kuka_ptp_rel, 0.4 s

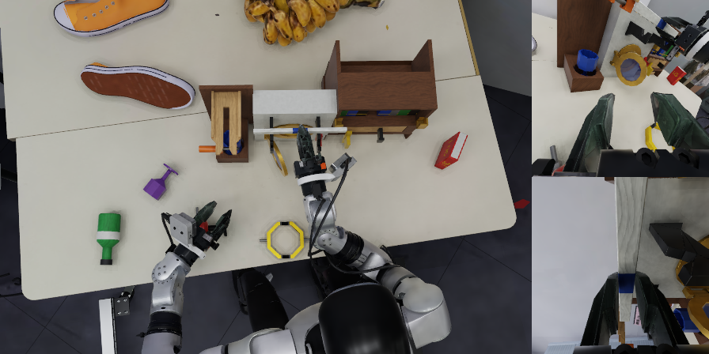R joints -42 6 35 -3 74 -45 -41, 394 -12 205, 100 -2 2, 2 1 -100, 16. L joints 7 84 -13 -8 -92 -5 -40, 284 183 130, 66 -73 -16, -63 -66 42, 41. Camera 140 118 1106, 19 -4 -98, -21 -98 0

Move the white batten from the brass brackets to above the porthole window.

R: PTP_REL {A1 0.03, A2 -0.07, A3 -0.05, A4 -0.11, A5 0.04, A6 0.06, A7 -0.01}
R: GRIP(0.0)
L: GRIP(41.5)
